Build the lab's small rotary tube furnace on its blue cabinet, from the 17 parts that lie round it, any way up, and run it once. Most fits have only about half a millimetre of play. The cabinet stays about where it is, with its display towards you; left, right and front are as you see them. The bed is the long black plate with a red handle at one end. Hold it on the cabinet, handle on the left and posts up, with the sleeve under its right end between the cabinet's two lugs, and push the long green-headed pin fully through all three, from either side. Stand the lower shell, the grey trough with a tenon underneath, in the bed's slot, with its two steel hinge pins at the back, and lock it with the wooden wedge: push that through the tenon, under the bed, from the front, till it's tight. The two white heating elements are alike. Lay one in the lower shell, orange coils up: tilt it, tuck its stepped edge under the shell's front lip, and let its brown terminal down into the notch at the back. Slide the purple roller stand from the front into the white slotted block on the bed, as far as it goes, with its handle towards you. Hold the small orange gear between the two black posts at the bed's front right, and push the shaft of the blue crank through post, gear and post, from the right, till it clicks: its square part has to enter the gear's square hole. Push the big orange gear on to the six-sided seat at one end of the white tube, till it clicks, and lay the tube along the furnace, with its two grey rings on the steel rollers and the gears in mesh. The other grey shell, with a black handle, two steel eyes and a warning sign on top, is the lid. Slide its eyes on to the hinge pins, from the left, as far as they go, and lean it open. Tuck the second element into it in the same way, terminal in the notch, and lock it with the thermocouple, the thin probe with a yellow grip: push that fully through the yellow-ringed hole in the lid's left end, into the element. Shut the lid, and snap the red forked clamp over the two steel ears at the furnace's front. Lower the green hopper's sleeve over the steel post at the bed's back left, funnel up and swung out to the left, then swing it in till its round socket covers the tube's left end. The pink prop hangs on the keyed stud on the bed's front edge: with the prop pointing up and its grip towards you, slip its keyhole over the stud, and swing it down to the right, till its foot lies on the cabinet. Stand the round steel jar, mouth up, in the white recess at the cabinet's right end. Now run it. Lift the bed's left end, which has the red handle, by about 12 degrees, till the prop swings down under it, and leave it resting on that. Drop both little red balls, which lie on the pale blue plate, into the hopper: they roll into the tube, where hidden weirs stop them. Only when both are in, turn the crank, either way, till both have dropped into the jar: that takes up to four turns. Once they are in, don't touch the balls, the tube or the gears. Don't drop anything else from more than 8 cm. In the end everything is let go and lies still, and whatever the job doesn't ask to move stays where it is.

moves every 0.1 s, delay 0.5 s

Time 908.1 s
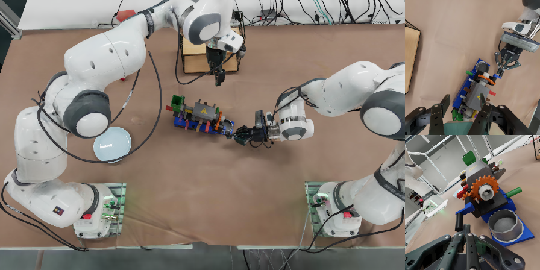C570 R525745336406533504522553582000e612609311 L511698382500598480530481407060e419625320

R511481518497501498500
R514480523498500498500
R515485526
R514492527
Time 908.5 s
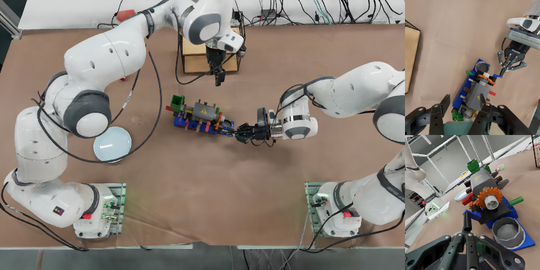C570 R525739336405532505522552583000e614604306 L511698382500598480530481407060e419625320

R511505523498498498500
R508516518497498498500
R503527512497498498500
R500536508496498499500
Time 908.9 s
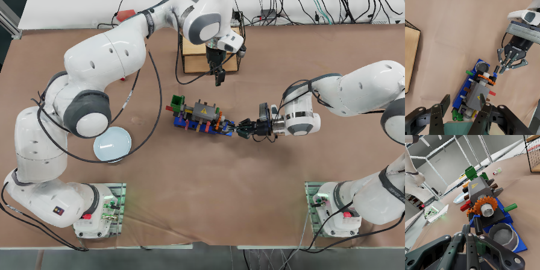C570 R527734341405532507524552582000e617602304 L511698382500598480530481407060e419625320

R496538500497497499500
R494535494498497499500
R493528488
R491521484
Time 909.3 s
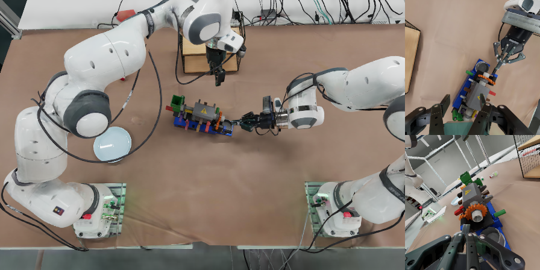C570 R530733348406532508525551583000e618603305 L511698382500598480530481407060e419625320

R488518481
R486519478
R487516477
R489513476
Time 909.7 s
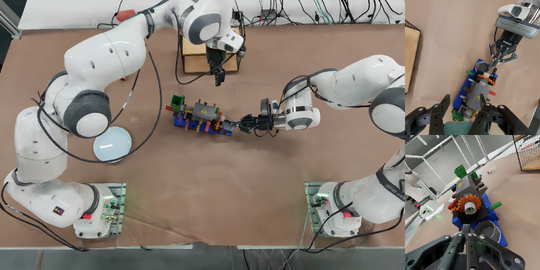C570 R530742348406533507525553581000e615607311 L511698382500598480530481407060e419625320

R493505480
R496497484
R499490488
R501485490
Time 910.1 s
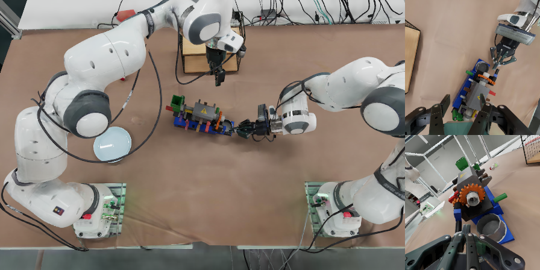C570 R528746343406534505523553582000e613610313 L511698381500598480530481407060e419625320

R502478491
R503472491
R504469493
R505468494
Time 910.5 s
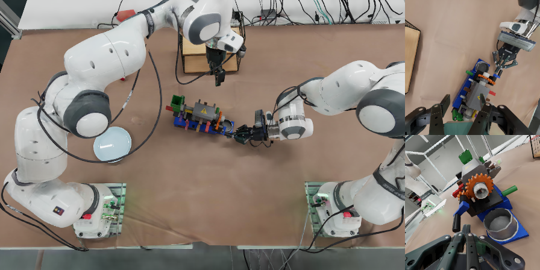C570 R525748337406534505523553582000e611611313 L511698381500598480530481407060e419625320

R506471498
R507474502
R508478507497501499500
R508480511497501499500
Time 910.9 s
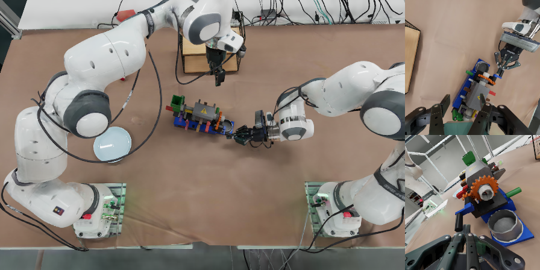C570 R525745336406533505522553582000e612609311 L511698381500598480530481407060e419625320

R511481517497500498500
R514481521498499498500
R515486525498499498500
R515492527
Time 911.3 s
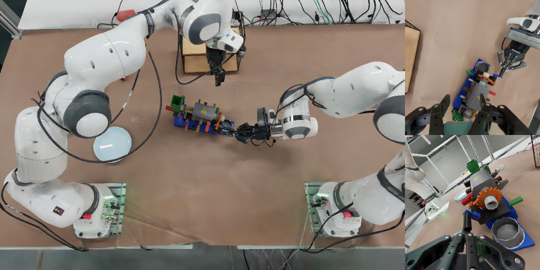C570 R525738337405532506522552583000e614604306 L511698381500598480530481407060e419625320

R512505523498499498500
R508516519497498498500
R503526512497498498500
R499533508496498499500
